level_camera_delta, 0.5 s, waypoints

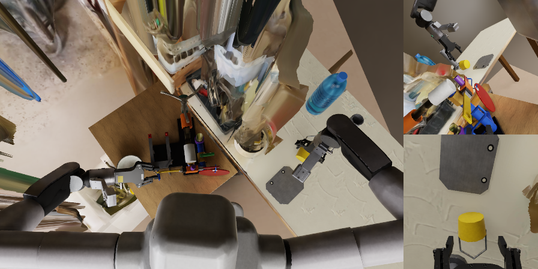R 393 1108 277, 3 100 3, -77 1 64, 70. L -143 1099 202, 96 26 13, -5 61 -79, 23. Camera 1223, 1 95 30, 100 -1 0

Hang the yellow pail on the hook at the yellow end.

R514526509500491491501 L500500500500500500477
